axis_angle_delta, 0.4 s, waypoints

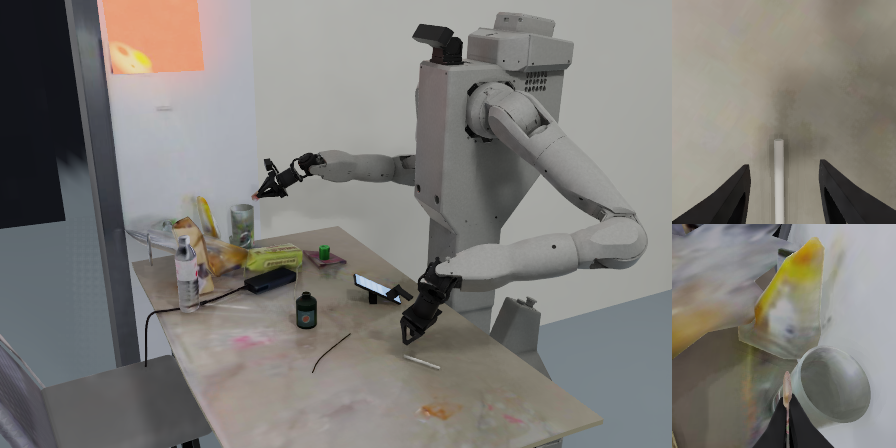R 537 -503 220, 85 -20 -50, -7 -96 27, 2. L 356 348 64, 20 -32 -93, -82 -57 1, 41. Camera 1059 1694 926, -33 -88 -34, -94 35 0

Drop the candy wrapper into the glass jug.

right position: 0.0 -4.0 -0.3; rotation: -0.66 -0.01 -0.75 7.6; gripper: 0.0
left position: 0.1 0.1 0.0; rotation: 0.44 -0.86 0.26 0.3; gripper: 4.1
